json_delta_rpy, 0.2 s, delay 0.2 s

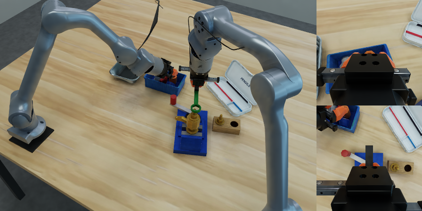R 320 -73 183, 32 12 -94, 35 -94 0, 14. L 449 78 87, 73 -13 -67, -17 -98 -1, 40. Camera -380 -279 863, 61 30 -74, 45 -89 0

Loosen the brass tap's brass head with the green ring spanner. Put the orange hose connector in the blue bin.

{"right": {"position": {"x": 0.2, "y": 0.0, "z": 0.3}, "grip": 0.00}, "left": {"position": {"x": 0.3, "y": -0.1, "z": -0.1}}}
